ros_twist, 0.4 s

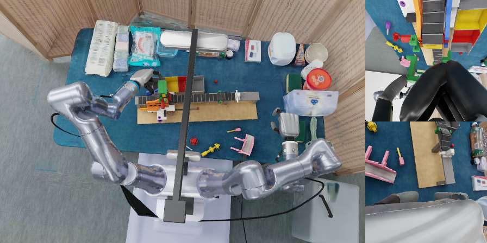R 316 -386 183, 39 47 -79, 90 -2 43, 27, tips -11 99 118, -23 129 134, -28 81 85, -45 82 78, -63 85 73. L 400 137 241, -10 -72 -69, 99 -2 -13, 63, tips -2 82 133, 13 139 149, 16 84 79, 34 89 74, 51 87 66. Camera -70 -10 1304, 29 3 -96, 9 -100 0

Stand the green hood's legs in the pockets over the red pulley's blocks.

right_twist: {linear: {x: 0.000, y: 0.000, z: 0.000}, angular: {x: 0.00, y: 0.00, z: 0.00}}
right_gripper: {position: 0.034}
right_thumb: {thumb_x: 0.000, thumb_y: 0.000, thumb_z: 0.000}
right_index: {index_x: 0.000, index_y: 0.000, index_z: 0.000}
right_middle: {middle_x: 0.000, middle_y: 0.000, middle_z: 0.000}
right_ring: {ring_x: 0.000, ring_y: 0.000, ring_z: 0.000}
right_little: {little_x: 0.000, little_y: 0.000, little_z: 0.000}
left_twist: {linear: {x: 0.004, y: -0.006, z: -0.027}, angular: {x: 0.02, y: -0.01, z: 0.02}}
left_gripper: {position: 0.019}
left_thumb: {thumb_x: 0.000, thumb_y: 0.000, thumb_z: 0.000}
left_index: {index_x: 0.000, index_y: 0.000, index_z: 0.000}
left_middle: {middle_x: 0.000, middle_y: 0.000, middle_z: 0.000}
left_ring: {ring_x: 0.000, ring_y: 0.000, ring_z: 0.000}
left_little: {little_x: 0.000, little_y: 0.000, little_z: 0.000}
